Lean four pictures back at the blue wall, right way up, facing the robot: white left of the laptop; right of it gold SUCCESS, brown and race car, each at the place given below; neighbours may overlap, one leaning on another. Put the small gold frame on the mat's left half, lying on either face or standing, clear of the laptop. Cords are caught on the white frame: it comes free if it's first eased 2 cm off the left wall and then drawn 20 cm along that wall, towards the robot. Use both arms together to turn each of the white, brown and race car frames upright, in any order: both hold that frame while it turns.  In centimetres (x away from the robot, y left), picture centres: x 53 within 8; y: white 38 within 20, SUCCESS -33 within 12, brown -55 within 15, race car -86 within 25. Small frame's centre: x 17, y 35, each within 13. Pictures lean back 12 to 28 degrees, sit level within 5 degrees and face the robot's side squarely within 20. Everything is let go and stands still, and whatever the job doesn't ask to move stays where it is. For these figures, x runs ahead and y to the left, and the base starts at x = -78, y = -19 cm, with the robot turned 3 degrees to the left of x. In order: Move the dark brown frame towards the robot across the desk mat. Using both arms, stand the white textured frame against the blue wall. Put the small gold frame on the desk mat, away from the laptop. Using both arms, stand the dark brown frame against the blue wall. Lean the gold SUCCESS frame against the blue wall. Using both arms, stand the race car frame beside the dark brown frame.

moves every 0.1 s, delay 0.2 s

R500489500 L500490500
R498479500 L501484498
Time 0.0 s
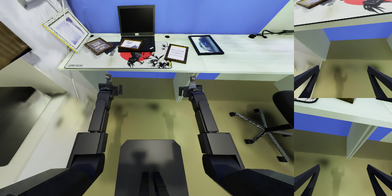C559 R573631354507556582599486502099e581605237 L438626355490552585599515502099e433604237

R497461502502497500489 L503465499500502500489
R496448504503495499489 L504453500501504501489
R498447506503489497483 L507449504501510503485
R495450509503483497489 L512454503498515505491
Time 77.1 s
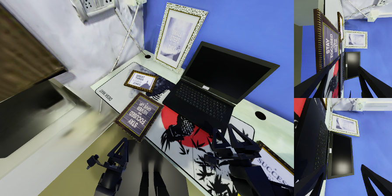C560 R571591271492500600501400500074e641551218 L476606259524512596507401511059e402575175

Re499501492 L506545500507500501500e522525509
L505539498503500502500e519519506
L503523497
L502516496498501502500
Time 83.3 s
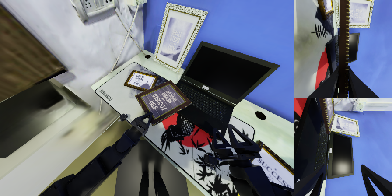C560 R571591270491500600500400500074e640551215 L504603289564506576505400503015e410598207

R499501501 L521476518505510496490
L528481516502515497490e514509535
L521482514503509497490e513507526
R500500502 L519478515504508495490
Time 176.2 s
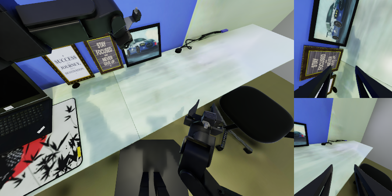C560 R556572288543491590587476456044e583601195 L471559363497580559559549437048e405514296

hold
hold
hold
hold
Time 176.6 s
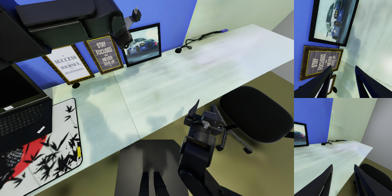C560 R556572288543491590587476456044e583601195 L471559363497580559559549437048e405514296

hold
hold
hold
hold
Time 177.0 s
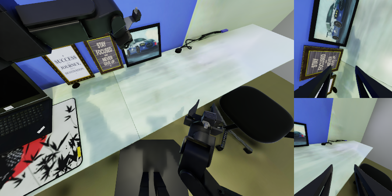C560 R556572288543491590587476456044e583601195 L471559363497580559559549437048e405514296

hold
hold
hold
hold
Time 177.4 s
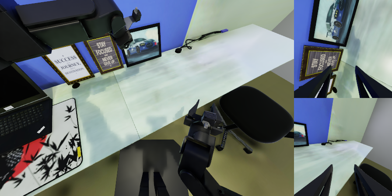C560 R556572288543491590587476456044e583601195 L471559363497580559559549437048e405514296

done
